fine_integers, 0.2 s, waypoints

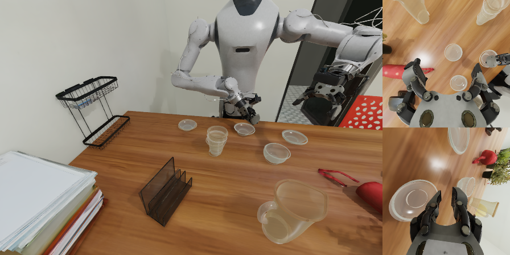R 274 115 89, 33 68 -66, 57 41 71, 25. L 441 260 265, 42 -44 -79, -72 -69 -1, 113. Camera 1023 -32 565, -78 -22 -58, -25 97 -4
27370,11524,8896,10906,26034,12834,2458,44083,26032,26546,25368,-10862,8665,11292

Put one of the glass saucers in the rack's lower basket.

26464,15109,8297,9013,26470,12939,2367,43950,29670,27340,25828,-10148,8815,11354
